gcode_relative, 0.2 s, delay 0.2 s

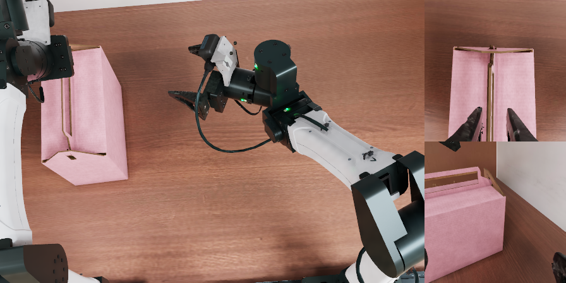R 412 55 245, 40 90 -17, 91 -41 -2, 96. L 429 283 295, 55 4 -83, 6 -100 -1, 16. Camera 38 20 909, 33 -1 -94, -7 -100 -1

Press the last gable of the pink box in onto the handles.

T2 G91 G1 X-29.1 Y-1.6 Z0.3 A0.2 B0.0 C0.1 S24.7
